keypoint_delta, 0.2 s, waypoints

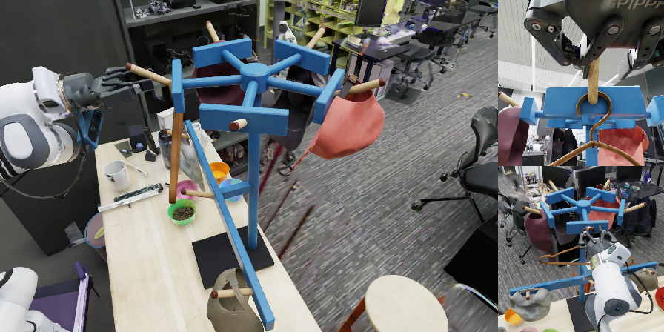R -219 299 619, 97 -10 24, 24 0 -97, 48. Camera 1039, 0 67 75, 100 0 0

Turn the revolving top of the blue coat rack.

R520494458492499515500499508
